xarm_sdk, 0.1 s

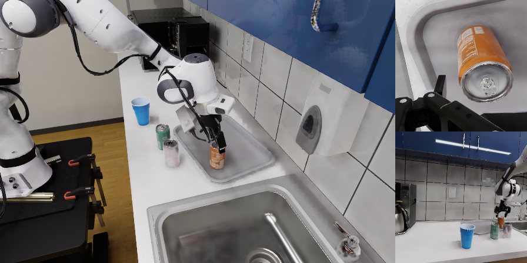R 679 -156 104, 23 1 -97, 1 100 1, 87. Camera 392 -842 676, 24 79 -57, 95 -30 -1
arm.set_servo_cartesian([678.6, -156.3, 104.5, 179.5, 13.5, 179.1])
arm.set_gripper_position(850)

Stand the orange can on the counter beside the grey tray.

arm.set_servo_cartesian([683.2, -156.9, 86.2, 179.9, 14.8, 179.2])
arm.set_gripper_position(849)
